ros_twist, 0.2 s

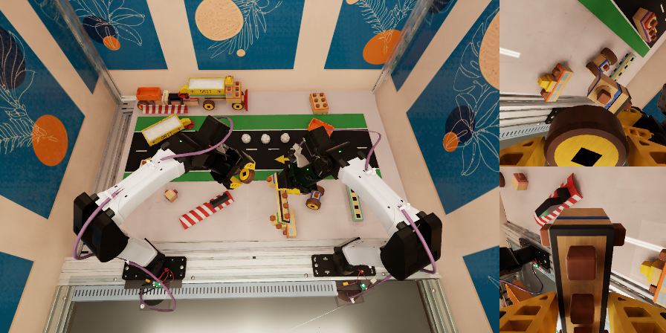R 195 -107 181, -3 65 -76, 3 -76 -65, 31. L 225 9 218, 4 -66 -75, 55 -61 57, 51. Camera -166 -1 943, 50 -1 -87, -1 -100 0

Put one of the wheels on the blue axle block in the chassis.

right_twist: {linear: {x: -0.001, y: 0.018, z: 0.017}, angular: {x: 0.00, y: 0.00, z: 0.00}}
right_gripper: {position: 0.000}
left_twist: {linear: {x: 0.002, y: -0.024, z: -0.015}, angular: {x: -0.01, y: -0.01, z: -0.01}}
left_gripper: {position: 0.011}
